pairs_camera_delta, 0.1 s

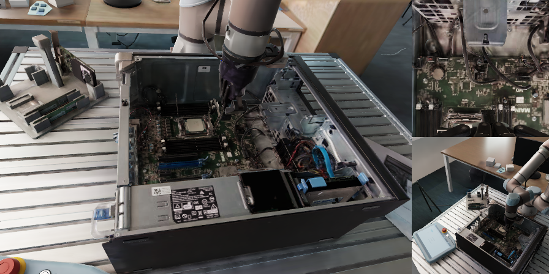R 47 -53 584, -13 65 75, 18 76 -63, 0. Camera 493, 13 -65 -75

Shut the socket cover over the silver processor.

position x=-47 y=+6 z=-7 rotation rx=-0.2 ry=+0.0 rz=+0.1
